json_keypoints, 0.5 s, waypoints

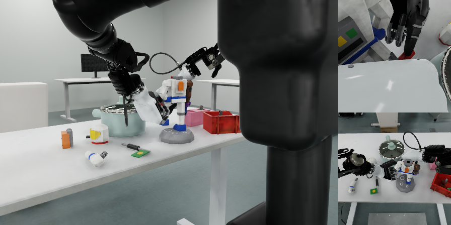R 441 -26 84, -36 57 -74, 84 54 1, 22, tips -67 134 179, -67 172 195, -65 125 142, -84 131 131, -103 137 119. L 448 1 114, 63 -78 -1, -2 -1 -100, 14, tips 38 118 194, 42 166 209, 45 124 155, 66 127 146, 87 134 139. Camera -271 556 254, 75 -64 -18, -65 -76 0
{"right": {"points": [483.5, -94.4, 173.1, 422.8, -37.9, 83.8, 458.4, -15.1, 84.1], "thumb": [-66.8, 134.5, 178.6], "index": [-67.5, 172.5, 195.0], "middle": [-65.3, 125.0, 142.5], "ring": [-83.8, 131.0, 130.5], "little": [-102.5, 137.3, 119.5]}, "left": {"points": [372.7, 94.8, 114.9, 447.5, 1.0, 97.4, 448.1, 1.3, 131.2], "thumb": [38.3, 117.8, 194.3], "index": [41.8, 166.5, 208.6], "middle": [45.5, 124.3, 154.6], "ring": [66.3, 127.3, 145.7], "little": [86.9, 134.1, 139.3]}}

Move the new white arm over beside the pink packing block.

{"right": {"points": [482.5, -94.6, 172.8, 411.7, -44.5, 83.5, 467.0, -8.8, 84.0], "thumb": [-67.5, 129.7, 180.9], "index": [-65.9, 181.4, 195.2]}, "left": {"points": [371.6, 94.5, 114.9, 445.4, 0.0, 85.4, 446.7, 0.8, 143.9], "thumb": [38.1, 112.4, 195.0], "index": [41.2, 176.5, 209.7]}}
